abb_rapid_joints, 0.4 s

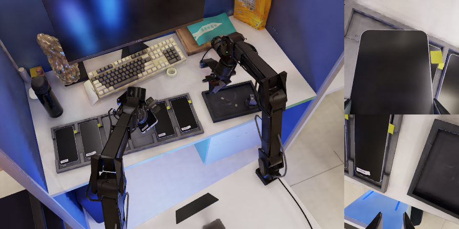R joints -6 110 100 -82 -20 -8, 357 -270 142, -5 35 -94, 4 -94 -35, 21. L joints -33 113 93 -38 -3 -44, 407 15 109, 41 -29 -86, 8 -93 36, 76. Camera -226 225 1209, 45 -24 -86, -48 -88 -1
T_ROB_R: MoveAbsJ [-5.7,109.9,100.2,-82.4,-20.0,-8.0], vmax, fine, tool0;
T_ROB_R: g_MoveTo 20.8;
T_ROB_L: MoveAbsJ [-33.2,112.8,92.7,-37.6,-2.9,-43.8], vmax, fine, tool0;
T_ROB_L: g_MoveTo 75.9;

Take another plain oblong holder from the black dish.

T_ROB_R: MoveAbsJ [-6.9,110.6,95.1,-75.1,-11.1,-18.8], vmax, fine, tool0;
T_ROB_R: g_MoveTo 21.2;
T_ROB_L: MoveAbsJ [-34.6,111.2,83.4,-25.2,-12.3,-35.8], vmax, fine, tool0;
T_ROB_L: g_MoveTo 61.8;
